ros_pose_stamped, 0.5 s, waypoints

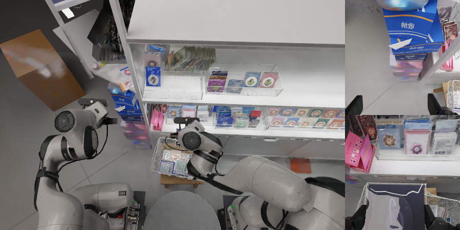R 343 9 409, 46 6 -89, 4 -100 -5, 79. L 350 405 535, 48 1 -88, -1 -100 -1, 89. Camera -84 42 1379, 49 3 -87, 5 -100 -1
right_pose: {position: {x: 0.3430, y: 0.0093, z: 0.4089}, orientation: {x: -0.971, y: -0.012, z: -0.237, w: 0.027}}
right_gripper: {position: 0.0794}
left_pose: {position: {x: 0.3505, y: 0.4050, z: 0.5349}, orientation: {x: -0.968, y: 0.009, z: -0.250, w: 0.005}}
left_gripper: {position: 0.0890}

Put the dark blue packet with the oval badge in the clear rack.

right_pose: {position: {x: 0.4077, y: 0.0195, z: 0.6253}, orientation: {x: -0.964, y: -0.002, z: -0.267, w: -0.002}}
right_gripper: {position: 0.0602}
